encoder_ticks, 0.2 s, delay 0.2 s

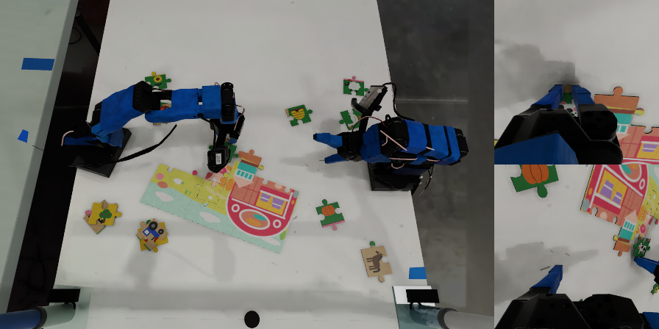R joints 2 -101 88 68 5, -4 -168 58, -2 58 -82, -7 81 58, 114. L joints -22 57 -55 90 -18, 39 33 21, -1 3 -100, -21 -98 -3, 10. Camera -262 -18 636, 37 2 -93, 8 -100 1
2076,898,3044,2825,2107,114,1801,2695,1423,3074,1840,10

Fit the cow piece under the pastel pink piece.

2076,898,3044,2825,2107,114,1805,2691,1422,3053,1832,9
